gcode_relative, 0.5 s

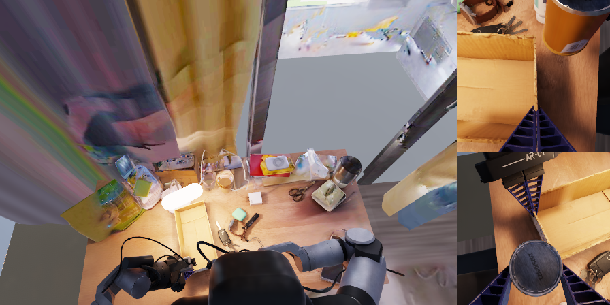R 192 55 128, 11 63 -77, 99 -17 -1, 56. L 209 156 66, 14 -63 -76, -98 -22 0, 3. Camera 52 11 1235, 49 -2 -87, -8 -100 -2

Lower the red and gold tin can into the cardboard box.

T1 G91 G1 X59.7 Y37.6 Z1.2 A-0.1 B-0.2 C-5.5 S52.4
T2 G91 G1 X0.0 Y0.0 Z0.0 A0.0 B0.0 C0.0 S0.0
